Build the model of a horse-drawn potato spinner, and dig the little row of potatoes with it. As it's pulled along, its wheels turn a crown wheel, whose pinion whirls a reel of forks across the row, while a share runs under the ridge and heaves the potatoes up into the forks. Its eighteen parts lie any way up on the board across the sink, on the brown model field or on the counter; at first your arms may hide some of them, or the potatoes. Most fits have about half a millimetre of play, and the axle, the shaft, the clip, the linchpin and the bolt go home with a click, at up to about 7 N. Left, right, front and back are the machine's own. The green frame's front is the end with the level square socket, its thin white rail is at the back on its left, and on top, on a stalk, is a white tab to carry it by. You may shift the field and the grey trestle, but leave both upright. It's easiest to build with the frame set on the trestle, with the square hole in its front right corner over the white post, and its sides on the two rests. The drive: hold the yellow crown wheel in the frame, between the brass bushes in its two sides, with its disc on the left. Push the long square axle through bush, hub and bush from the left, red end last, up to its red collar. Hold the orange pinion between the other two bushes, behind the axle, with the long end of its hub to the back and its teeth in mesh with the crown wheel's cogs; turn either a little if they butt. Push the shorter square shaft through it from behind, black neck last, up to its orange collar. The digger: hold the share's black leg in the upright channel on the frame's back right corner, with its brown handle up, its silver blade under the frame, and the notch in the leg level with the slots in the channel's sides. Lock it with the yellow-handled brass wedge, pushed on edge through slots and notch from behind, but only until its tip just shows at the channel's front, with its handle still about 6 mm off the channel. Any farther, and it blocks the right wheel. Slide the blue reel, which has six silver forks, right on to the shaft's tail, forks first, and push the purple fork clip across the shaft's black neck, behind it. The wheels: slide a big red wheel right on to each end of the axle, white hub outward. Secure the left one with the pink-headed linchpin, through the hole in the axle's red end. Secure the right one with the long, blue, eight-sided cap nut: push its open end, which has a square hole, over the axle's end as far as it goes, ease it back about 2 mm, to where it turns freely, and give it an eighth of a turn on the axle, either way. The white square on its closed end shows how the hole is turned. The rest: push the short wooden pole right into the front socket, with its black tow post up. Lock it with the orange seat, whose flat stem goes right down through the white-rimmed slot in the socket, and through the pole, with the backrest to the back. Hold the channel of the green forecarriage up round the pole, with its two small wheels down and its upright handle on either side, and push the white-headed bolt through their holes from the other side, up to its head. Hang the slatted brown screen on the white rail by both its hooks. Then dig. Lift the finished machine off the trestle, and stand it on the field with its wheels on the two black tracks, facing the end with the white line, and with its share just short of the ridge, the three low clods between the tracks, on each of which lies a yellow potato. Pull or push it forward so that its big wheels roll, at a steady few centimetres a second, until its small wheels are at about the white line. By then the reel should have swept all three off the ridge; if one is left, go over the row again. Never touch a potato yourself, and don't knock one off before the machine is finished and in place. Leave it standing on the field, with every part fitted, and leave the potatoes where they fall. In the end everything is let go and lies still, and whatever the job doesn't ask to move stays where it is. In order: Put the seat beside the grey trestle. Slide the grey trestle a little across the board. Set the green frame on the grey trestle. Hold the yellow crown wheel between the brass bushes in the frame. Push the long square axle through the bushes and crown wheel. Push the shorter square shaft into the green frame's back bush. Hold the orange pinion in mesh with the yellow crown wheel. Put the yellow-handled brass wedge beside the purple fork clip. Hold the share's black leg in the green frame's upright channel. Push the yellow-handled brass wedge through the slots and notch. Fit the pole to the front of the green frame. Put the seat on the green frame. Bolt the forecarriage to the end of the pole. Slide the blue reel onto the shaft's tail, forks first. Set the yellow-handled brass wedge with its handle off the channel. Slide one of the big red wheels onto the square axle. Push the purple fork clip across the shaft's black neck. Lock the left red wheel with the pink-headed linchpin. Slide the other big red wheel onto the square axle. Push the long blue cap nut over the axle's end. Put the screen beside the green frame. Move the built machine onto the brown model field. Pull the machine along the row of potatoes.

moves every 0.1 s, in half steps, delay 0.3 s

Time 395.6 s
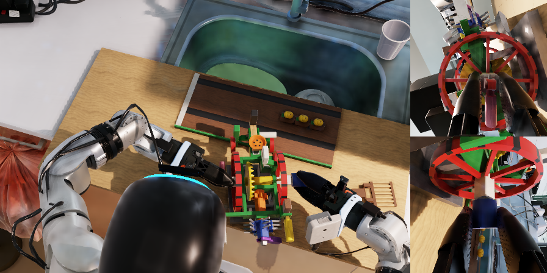C562 R543694330429527565496406535025e562680263 L514693326588515456498596529018e444667322

R498498502492502503517 L502500498498500500516
R500498502498502502513 L502500498498502498512
hold
L496502499
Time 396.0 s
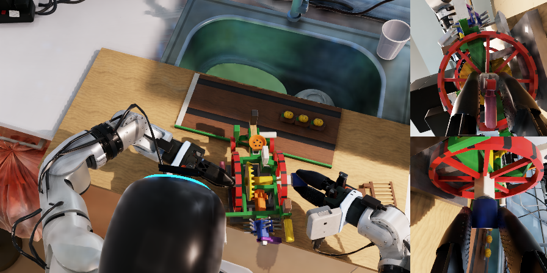C562 R543694330430534562496410544027e565677262 L515693326588516456497596529020e444667322

L496504499
hold
R510496498 L490500504
R520496497 L483498509
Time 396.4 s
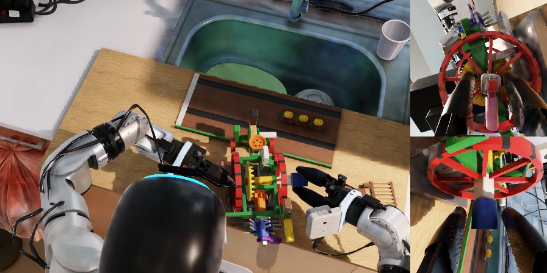C562 R543694330430534563496410544040e565677262 L515693325588514455499596528032e445668322

R538496496496500499500 L468490515501496504500
R551494500491500497500 L459484519499494508500
R552496520472500492500 L454458518499486518500
R545500537456502489500 L460432515500480526500
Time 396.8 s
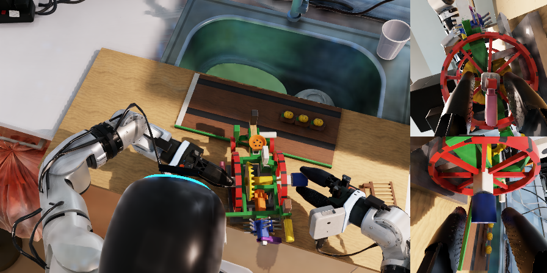C562 R545693330430534563497411545040e566676263 L513693326588515455498596528032e444666322

R540506544438508482516 L464402516502470536500
R535514543427512477516 L470388513505464542500
R539516526426520470508 L469388521502462546500
R544516511427526465500 L467402532496462549500
